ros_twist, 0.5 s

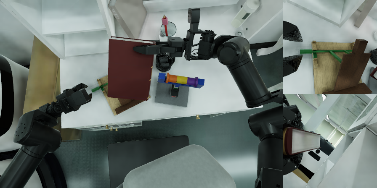R 509 28 336, 9 100 2, 62 -4 -78, 46. L 426 262 102, 45 -36 -81, -88 -34 -34, 30. Camera 201 41 1003, 20 -2 -98, -10 -99 0

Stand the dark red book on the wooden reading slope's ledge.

right_twist: {linear: {x: -0.046, y: 0.105, z: -0.085}, angular: {x: -0.35, y: -0.19, z: 0.45}}
right_gripper: {position: 0.000}
left_twist: {linear: {x: 0.000, y: 0.000, z: 0.000}, angular: {x: 0.00, y: 0.00, z: 0.00}}
left_gripper: {position: 0.030}
